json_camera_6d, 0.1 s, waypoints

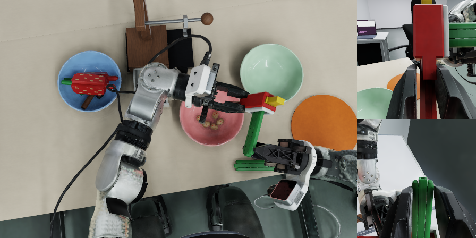R 124 48 621, -88 -21 -43, 45 -4 -89, 22. L 122 -26 662, 96 25 -14, -27 95 -18, 15. Camera 816, 0 -19 -98
{"right": {"position": [0.124, 0.048, 0.621], "rotation": [-0.165, 0.978, -0.130, 0.449, -0.043, -0.893], "gripper": 0.022}, "left": {"position": [0.122, -0.026, 0.662], "rotation": [-0.092, -0.211, -0.973, -0.271, 0.946, -0.179], "gripper": 0.015}}

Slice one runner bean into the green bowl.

{"right": {"position": [0.126, 0.042, 0.622], "rotation": [-0.175, 0.977, -0.125, 0.446, -0.035, -0.894], "gripper": 0.017}, "left": {"position": [0.122, -0.026, 0.662], "rotation": [-0.099, -0.215, -0.972, -0.277, 0.944, -0.180], "gripper": 0.000}}
